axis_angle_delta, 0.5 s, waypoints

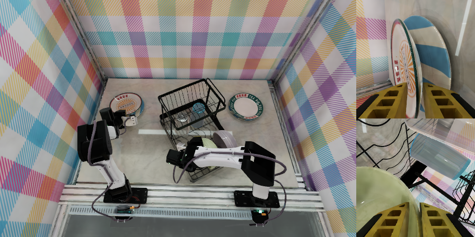R 241 -42 134, 84 -30 -46, 54 32 78, 12. L 432 380 55, 83 -12 -55, -56 -7 -83, 18. Camera -148 49 962, 53 2 -85, 3 -100 -1

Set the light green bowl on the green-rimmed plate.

right position: -0.5 -0.6 1.0; rotation: -0.98 -0.21 -0.01 8.1; gripper: 0.0
left position: -5.9 -0.6 -2.6; rotation: -0.42 0.90 -0.10 7.1; gripper: 1.8
